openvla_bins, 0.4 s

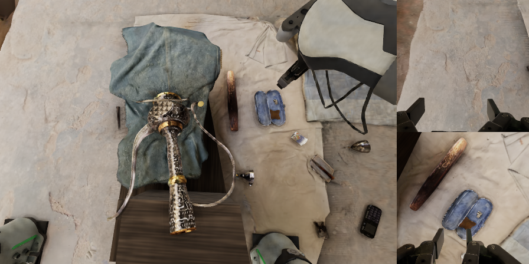R 264 -154 496, -1 20 98, 76 -64 14, 35. L -713 -16 330, 5 -27 96, 100 3 -4, 88. Camera 685, -2 -20 -98

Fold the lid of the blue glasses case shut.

118 138 160 128 137 173 103 128 128 128 128 128 128 255
